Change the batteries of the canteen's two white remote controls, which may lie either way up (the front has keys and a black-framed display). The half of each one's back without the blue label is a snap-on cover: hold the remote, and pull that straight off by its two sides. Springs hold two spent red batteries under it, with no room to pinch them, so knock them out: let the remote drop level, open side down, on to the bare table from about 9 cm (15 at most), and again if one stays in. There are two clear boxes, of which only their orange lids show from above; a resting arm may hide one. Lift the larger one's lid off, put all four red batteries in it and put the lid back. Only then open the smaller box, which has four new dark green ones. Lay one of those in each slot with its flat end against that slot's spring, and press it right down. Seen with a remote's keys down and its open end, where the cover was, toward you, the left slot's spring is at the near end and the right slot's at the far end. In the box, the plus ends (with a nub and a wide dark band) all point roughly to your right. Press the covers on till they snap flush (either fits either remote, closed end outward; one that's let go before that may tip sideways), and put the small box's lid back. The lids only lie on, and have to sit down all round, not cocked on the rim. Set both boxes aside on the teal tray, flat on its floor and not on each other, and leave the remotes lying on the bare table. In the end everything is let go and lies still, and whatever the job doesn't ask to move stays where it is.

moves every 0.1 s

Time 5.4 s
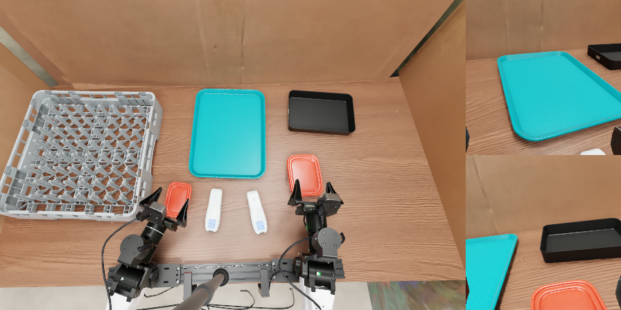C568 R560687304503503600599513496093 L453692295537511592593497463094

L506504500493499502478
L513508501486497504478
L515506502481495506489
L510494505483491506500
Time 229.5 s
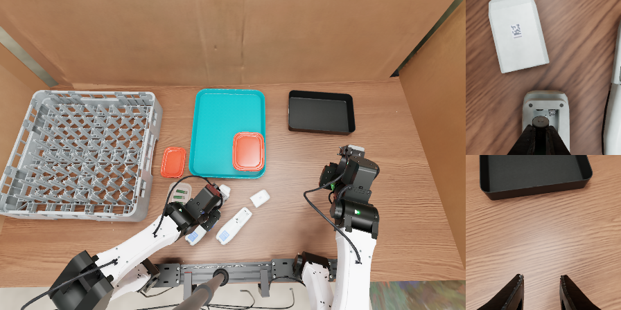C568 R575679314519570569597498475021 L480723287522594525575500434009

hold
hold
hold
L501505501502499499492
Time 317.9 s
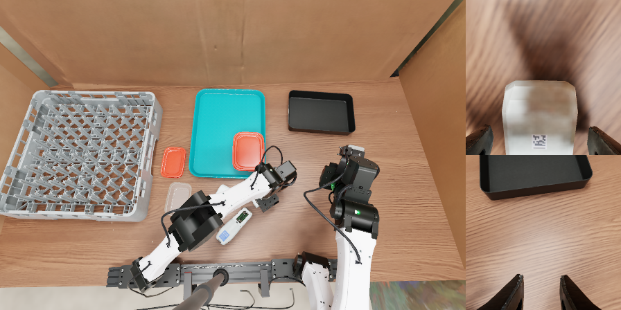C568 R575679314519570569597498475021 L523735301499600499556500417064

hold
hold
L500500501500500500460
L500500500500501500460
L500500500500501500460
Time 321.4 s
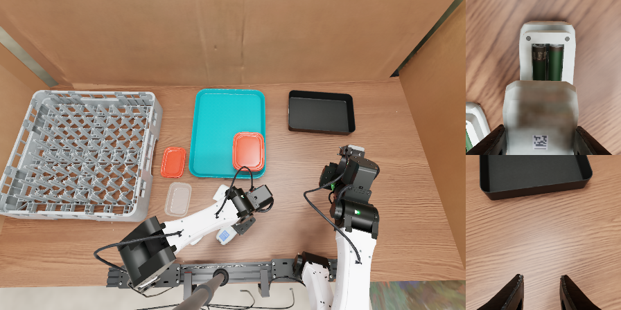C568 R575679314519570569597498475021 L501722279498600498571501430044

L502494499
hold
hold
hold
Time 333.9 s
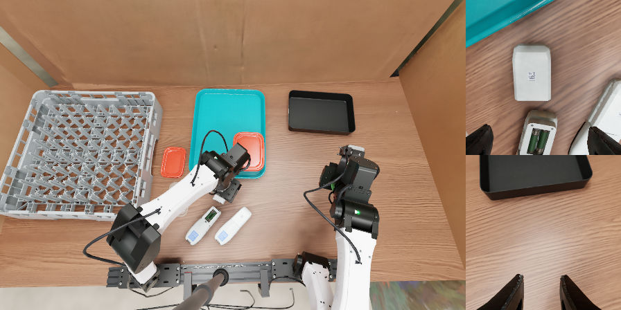C568 R575679314519570569597498475021 L489713303501600501588500452063

L494523507497499503500
L493524507498499503500
L492525506497499503500
L490527504497499503500
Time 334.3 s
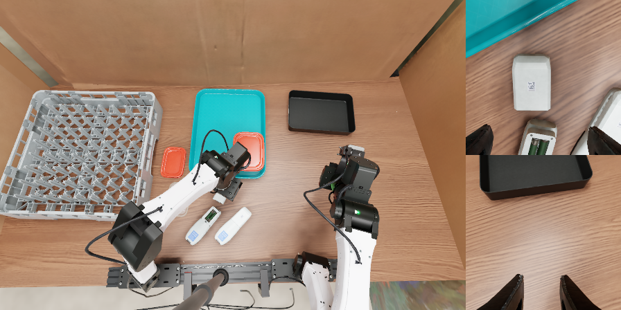C568 R575679314519570569597498475021 L490714305503600502588499453063

L488527501496499504500
L488526499495500505500
L488523498495500505500
L489522499495500505500
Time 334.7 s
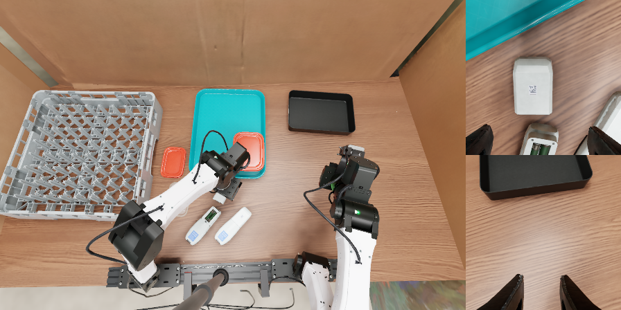C568 R575679314519570569597498475021 L490715305502600502588499453063

L489522499495500504500
L489521499496500504500
L491518499496500504500
L495510499498500502500
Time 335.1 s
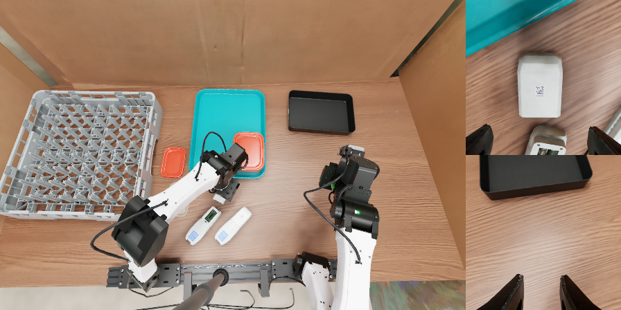C568 R575679314519570569597498475021 L488719305499600499588500453063

L498504500
hold
hold
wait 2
L500510501
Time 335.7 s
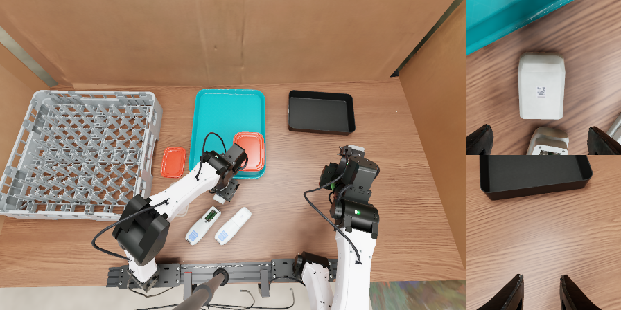C568 R575679314519570569597498475021 L487721305499600498588500453063

L500520501
L499524500
L497520498
L498517498
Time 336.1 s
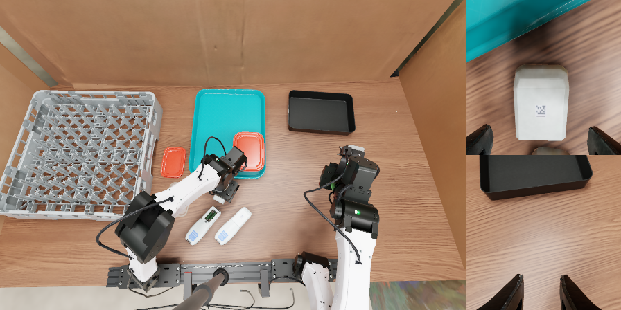C568 R575679314519570569597498475021 L487727305500600499588500453063

L499514499
L499515499
L499514498
L499513498
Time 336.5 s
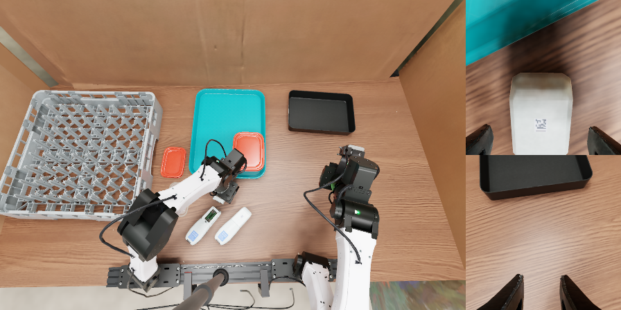C568 R575679314519570569597498475021 L488731305500600499588500453063

L499511499
L499511499
L499511499
L499508498
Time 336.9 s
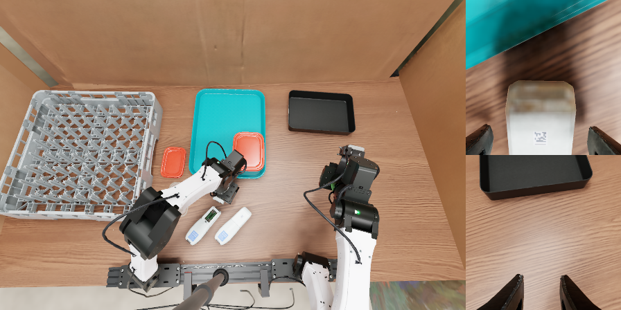C568 R575679314519570569597498475021 L488734305500600499588500453063

L499505498
L499503499
L500503499
L499503499
L499503499
L499503499
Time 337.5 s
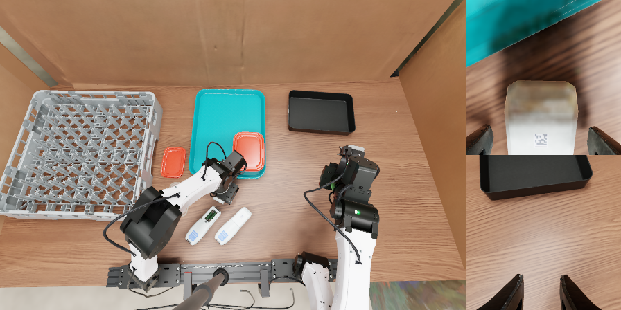C568 R575679314519570569597498475021 L487735305499600498588500453063

hold
hold
hold
hold
hold
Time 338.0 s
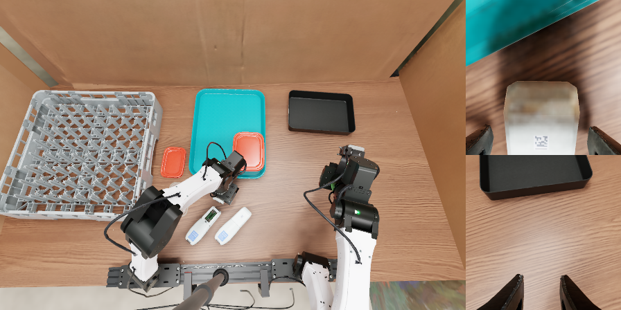C568 R575679314519570569597498475021 L487735305499600498588500453063

L500500500500500500460
L500500500500500500460
L500500500500500500460
L500500500500500500460
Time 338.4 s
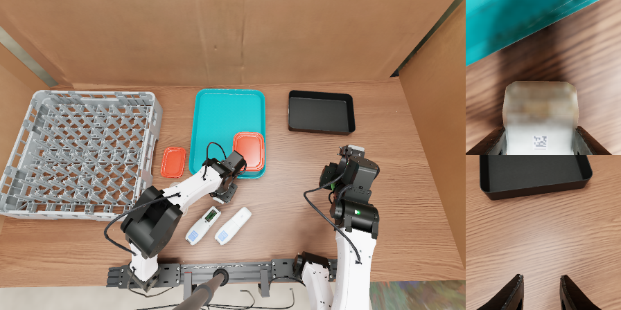C568 R575679314519570569597498475021 L487735305499600498588500453044

L501499500500500500460
L505491505503500498490
L509482510505500497490
L509477510505500497490
L509471510505500497490
L504461499504503497490
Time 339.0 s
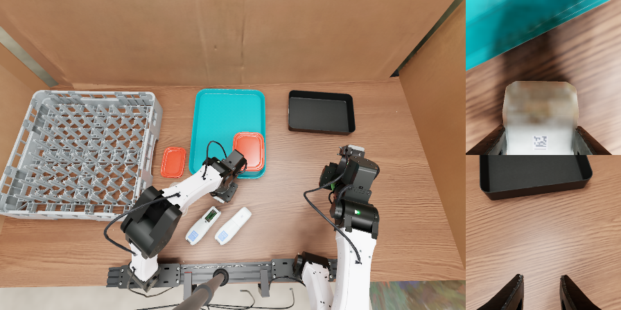C568 R575679314519570569597498475021 L488734305499600498588500453044

L499452488504505497490
L494453479505508496490
L489461471505509496490
L487475466502509499490
